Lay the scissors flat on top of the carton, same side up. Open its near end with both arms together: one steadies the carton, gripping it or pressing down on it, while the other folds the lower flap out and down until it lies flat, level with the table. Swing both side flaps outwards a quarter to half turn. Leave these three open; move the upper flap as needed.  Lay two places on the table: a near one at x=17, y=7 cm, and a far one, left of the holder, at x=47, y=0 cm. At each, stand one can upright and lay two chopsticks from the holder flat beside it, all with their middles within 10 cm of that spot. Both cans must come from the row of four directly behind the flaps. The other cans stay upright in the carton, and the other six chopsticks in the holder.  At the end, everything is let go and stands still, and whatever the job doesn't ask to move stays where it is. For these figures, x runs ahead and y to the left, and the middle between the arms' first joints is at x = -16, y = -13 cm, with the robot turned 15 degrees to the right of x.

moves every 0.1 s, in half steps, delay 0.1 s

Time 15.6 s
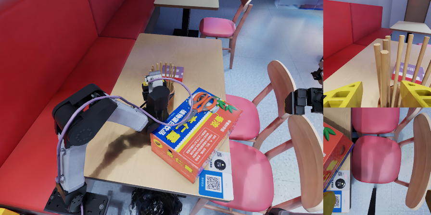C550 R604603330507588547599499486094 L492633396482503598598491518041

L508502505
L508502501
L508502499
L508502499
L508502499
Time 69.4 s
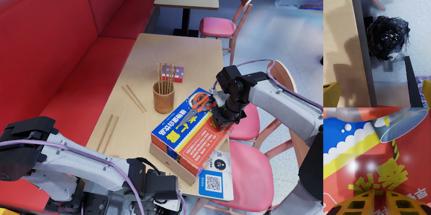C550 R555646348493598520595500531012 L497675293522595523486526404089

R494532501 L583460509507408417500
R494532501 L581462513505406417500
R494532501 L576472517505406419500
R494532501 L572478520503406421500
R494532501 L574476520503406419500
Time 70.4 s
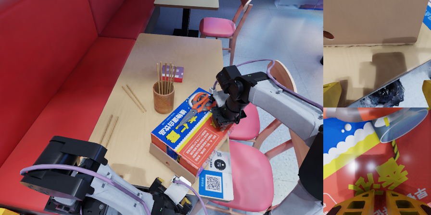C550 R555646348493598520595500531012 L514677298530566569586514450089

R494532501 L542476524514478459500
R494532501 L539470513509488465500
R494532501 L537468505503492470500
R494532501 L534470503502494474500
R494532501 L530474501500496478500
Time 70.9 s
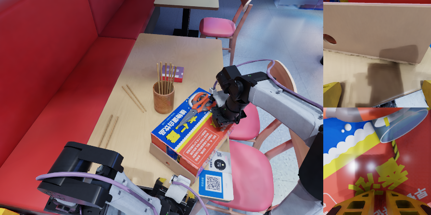C550 R555646348493598520595500531012 L516677301531557576590509457089

R494532501 L528474500500496480500
R494532501 L526478500498498482500
R494532501 L520482498499498486500
R494532501 L512488499499500492500
R494532501 L506490499
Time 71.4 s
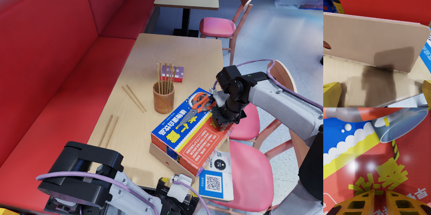C550 R555646348493598520595500531012 L519675301534555576591502458089

R494532501 L504492500
R494532501 L502492500
R494532501 L500494500
R494532501
R494532501
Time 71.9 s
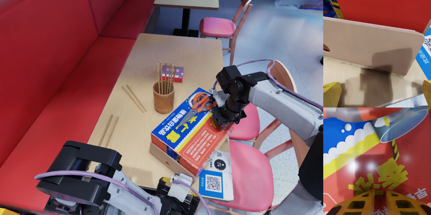C550 R555646348493598520595500531012 L519674301535554576591500458089

R494532501
R494532501
R494532501 L503508510502500502500
R494532501 L510512519506500499500
R494532501 L512516527508500497500
R494532501 L511520529508500499500
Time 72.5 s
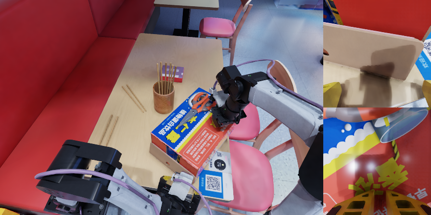C550 R555646348493598520595500531012 L521673303536553577591498459089

R494532501 L496526526508502503500
R494532501 L486528521507502505500
R494532501 L479526518505502506500
R494532501 L481522516
R494532501 L485518511
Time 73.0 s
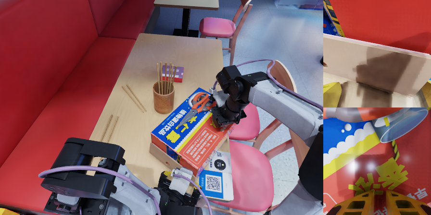C550 R555646348493598520595500531012 L520675308536550579591499459089

R494532501 L490514505
R494532501 L490514505
R494532501 L488514503
R494532501 L488514503
R494532501 L488514503
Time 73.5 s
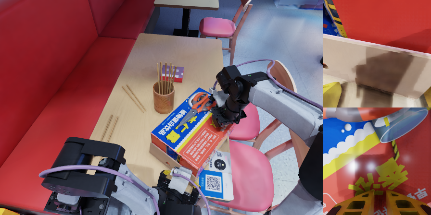C550 R555646348493598520595500531012 L521675308537550578591498458089

R494532501 L488512503
R494532501 L488512503501500506500
R494532501 L488512503501500506500
R494532501 L488512503501500508500
R494532501 L490510503501500508500
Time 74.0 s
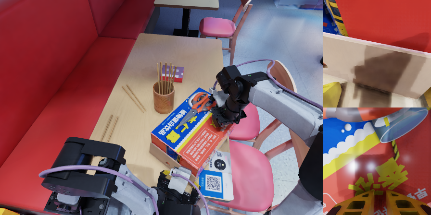C550 R555646348493598520595500531012 L521675308538549578591497458089

R494532501 L490510503501500508500
R494532501 L490510503501500508500
R494532501 L490510503501500506500
R494532501 L492510503501500506500
R494532501 L492510501501500506500
R494532501 L492510503501500506500
R494532501 L488504499501500506500
R494532501 L484500495501500506500
R494532501 L475498488499500506500
R494532501 L468496481499500508500
R494532501 L461496473499500508500
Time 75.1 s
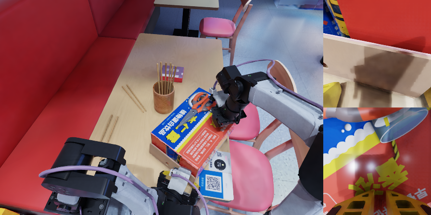C550 R555646348493598520595500531012 L519676307537551578591499458089

R494532501 L465490471496498504500
R494532501 L459490467
R494532501 L454492462499500506500
R494532501 L452492462499500506500
R494532501 L474482460493498493500
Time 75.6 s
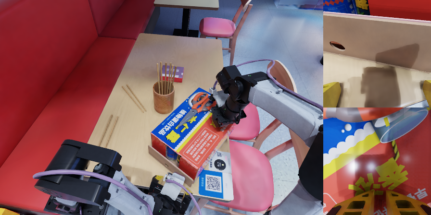C550 R555646348493598520595501531012 L511678303532554578591506458090

R494532501 L480484456489498489500
R494532501 L482486455487498487500
R494532501 L495484464486498483500
R494532501 L499482464486498479500
R494532501 L503482464486498479500
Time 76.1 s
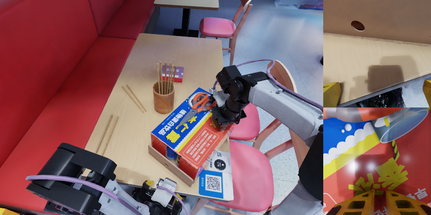C550 R555646348493598520595501531012 L503679299529555578591511459090

R494532501 L503484464486500479500
R494532501 L507484465486500479500
R494532501 L505484469486500479500
R494532501 L507484467484500479500
R494532501 L507486465484500479500
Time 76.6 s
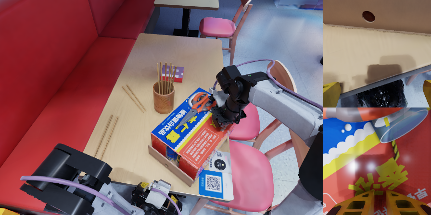C550 R555646348493598520595501531012 L499679297528556578591511459090

R494532501 L509486465484500479500
R494532501 L509488469486500481500
R494532501 L516486473486500481500
R494532501 L518484476488500481500
R494532501 L520484476488500479500
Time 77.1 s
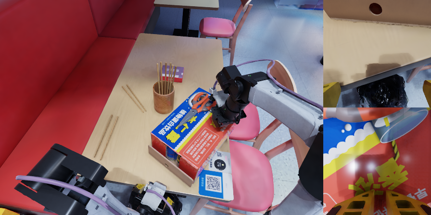C550 R555646348493598520595501531012 L496679296528558577591510459090

R494532501 L518484478488500479500
R494532501 L500500500500500500500
R494532501 L500500500
R494532501 L506500495
R494532501 L513496491497502492500
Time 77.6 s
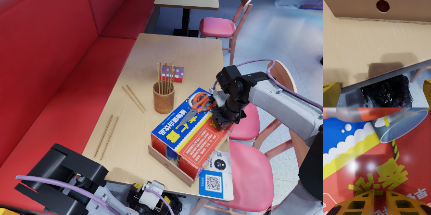C550 R555646348493598520595501531012 L493680298525557578590515460090

R494532501 L519492486495502490500
R494532501 L521492486495502488500
R494532501 L521492486495502488500
R494532501 L523492484495502488500
R494534501 L521492486495502488500
R494532501 L521492486495500488500
R494532501 L521494488495500488500
R494532501 L517494490495500490500
R494532501 L509496493497500492500
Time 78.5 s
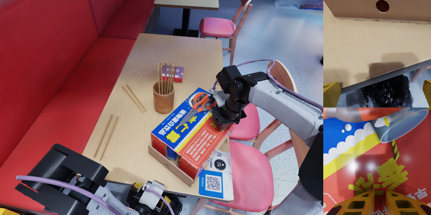C550 R555646348493598520595501531012 L495680297527557577591512460090

R494532501 L504496496
R494532501 L502498498
R494532501
R494532501
R494532501
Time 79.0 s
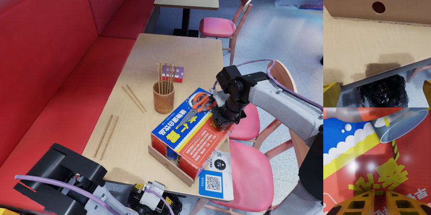C550 R555646348493598520595501531012 L495680297528558577591510459090

R494532501 L498476502498502502500
R494532501 L498452504
R494532501 L489448511493516507500
R494532501 L478462520487530517500
R494532501 L465486531484540525492
R494532501 L468500529483548530492
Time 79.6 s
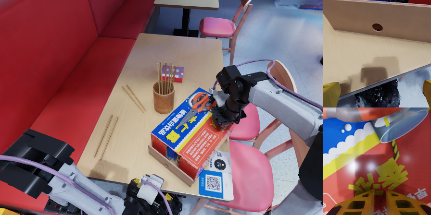C550 R555646348493598520595501531012 L493669300535562570588504452086

R494532501 L478506520481556530492
R494532501 L483506516478562528500
R494532501 L485508513478566526493
R494532501 L487510511478570524495
R494532501 L489512507480574520494
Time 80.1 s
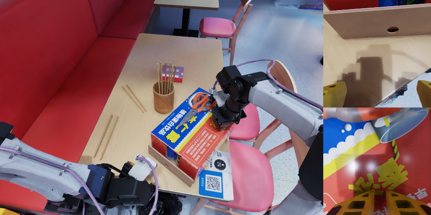C550 R555646349493598520595501531012 L487667308543574551573505431075

R494532501 L488514505481578518500
R494532501 L490516501483580514495
R494532501 L490516499485582509500
R494532501 L492516497488584503495
R494532501 L498512496490584497500
